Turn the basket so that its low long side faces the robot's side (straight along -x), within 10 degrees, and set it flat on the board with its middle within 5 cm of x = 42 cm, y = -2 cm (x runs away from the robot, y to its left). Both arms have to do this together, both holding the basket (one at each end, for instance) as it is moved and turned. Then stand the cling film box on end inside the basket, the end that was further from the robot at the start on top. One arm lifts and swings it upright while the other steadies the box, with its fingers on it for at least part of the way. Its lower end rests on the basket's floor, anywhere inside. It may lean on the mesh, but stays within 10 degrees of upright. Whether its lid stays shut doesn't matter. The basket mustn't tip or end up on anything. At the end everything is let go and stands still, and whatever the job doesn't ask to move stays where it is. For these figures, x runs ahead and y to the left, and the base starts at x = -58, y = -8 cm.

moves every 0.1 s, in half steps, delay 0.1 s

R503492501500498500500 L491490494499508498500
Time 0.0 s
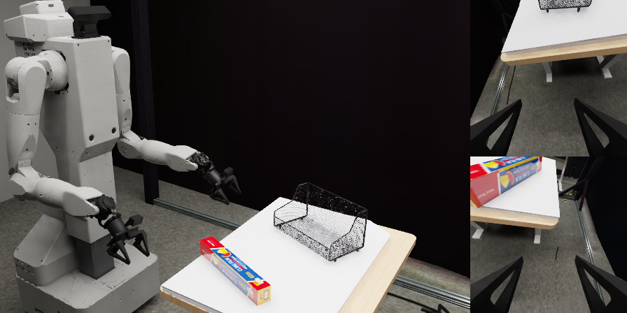C521 R422716576562559449448483416089e298687666 L499721704570563466445517418089e368687779 E500538

R508480497500496500500 L479484485498516497500
R511472498502492499500 L467472478498524494500
R513464494499490498500 L462466477497530492500
R517454494499488498500 L453464471498536494495
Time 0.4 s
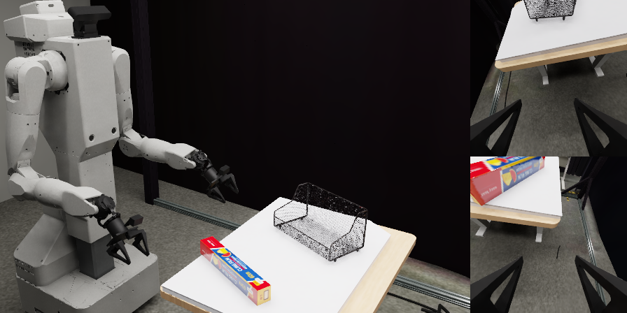C521 R422715577563561453451484414089e298687664 L495717699566561456436516425089e369686784 E500538

R520452494501488497500 L454462472500536493496
R523448495501486497494 L453460471498536494495
R522448493501486497494 L449458468500536496500
R523446495501484497493 L448460467501538497495
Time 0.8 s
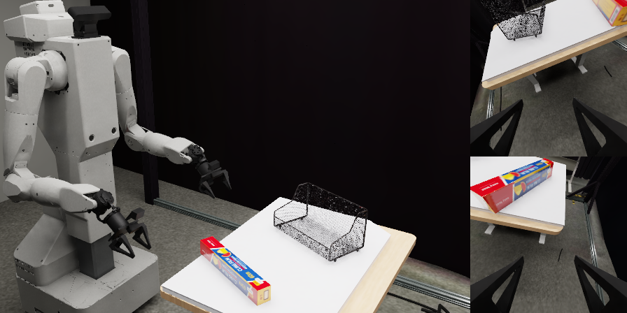C521 R425709577568562460459486410085e297686657 L485709692555558440419518444084e373684796 E500538

R523446492501484497500 L449460464501538497500
R517462494499490498500 L472476482501522497500
R517462494499490498500 L474470478502522499500
R519460500502486499500 L459466469503530501500
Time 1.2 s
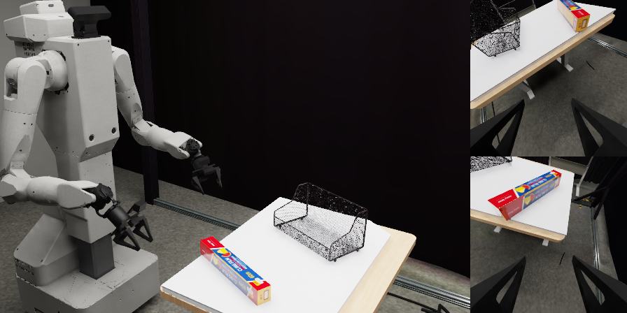C521 R428702576571562467467488406080e297684649 L476703687541558430409519463080e380680805 E500538

R517468501502490499500 L466472472502522499500
R517460489497492499495 L476468477503520498495
R520458494499488498495 L462468470506528501495
R517466496499488498500 L467478474504524500500
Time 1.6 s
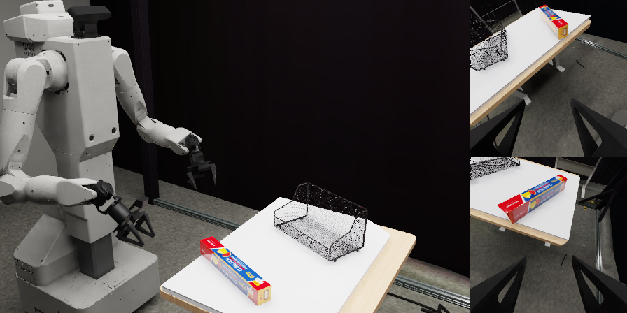C521 R431698577573563474475490404076e298682644 L468698681527559424404519480076e387677808 E500538

R515464490499490498500 L477470479505522497500
R519464497502486499500 L465468470507528500500
R517470496501490497500 L469476474506522501500
R517466489499492498495 L479468475506520498494
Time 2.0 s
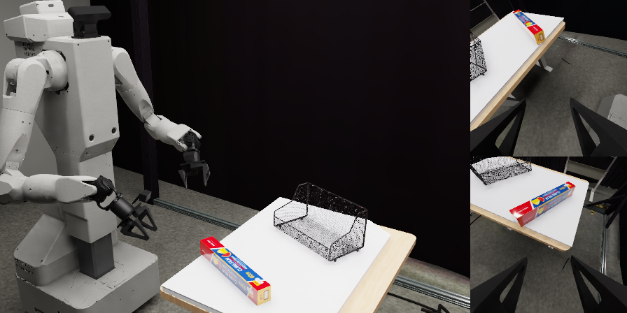C521 R434692578576563483484492402075e298680636 L459694675511563423402517500075e397674809 E500538

R519466497502488499495e504478450 L463468469512526500494
R523464499502482499494e505472440 L446468461514534500494
R522456486499484498500 L461456458512534497500
R523456483499486498500 L465458460514532496500
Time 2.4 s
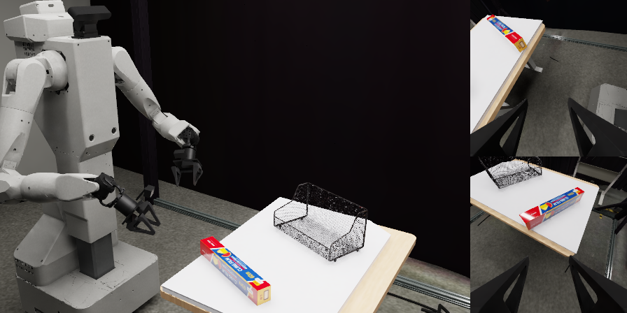C521 R437688579577563492494495400068e299676629 L449690669495569428403515521068e408670806 E500538

R522460490501484497500 L464462462517532496500
R525464498502482499495 L463462460517532496495
R522466493502484499495 L461462458517532496495
R523464492501484497495 L463464460519532493494
